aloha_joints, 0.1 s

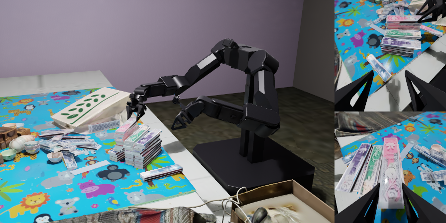R joints -55 8 36 -46 -36 34 44, 655 -18 173, 46 62 -63, 80 -60 -1, 48. L joints 34 -45 -23 92 59 -18 -63, 520 279 233, 57 -42 -71, -60 -80 -1, 72. Camera 1076 1686 853, -32 -88 -34, -94 34 0
[0.595, -0.794, -0.398, 1.597, 1.024, -0.311, -1.107, 0.72, -0.965, 0.140, 0.620, -0.802, -0.628, 0.598, 0.763, 0.48]

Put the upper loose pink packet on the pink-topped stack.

[0.595, -0.794, -0.398, 1.597, 1.024, -0.311, -1.107, 0.72, -0.966, 0.140, 0.620, -0.802, -0.627, 0.598, 0.763, 0.38]
